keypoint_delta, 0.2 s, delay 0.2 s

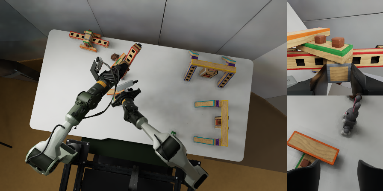R -104 1216 157, -21 82 54, 88 -9 47, 48. L -88 972 231, 56 48 68, 36 -87 33, 31. Camera 1295, 0 99 11, 100 0 0

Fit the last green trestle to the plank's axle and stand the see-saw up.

R461499484525521481546528449 L520483496514522468545467481
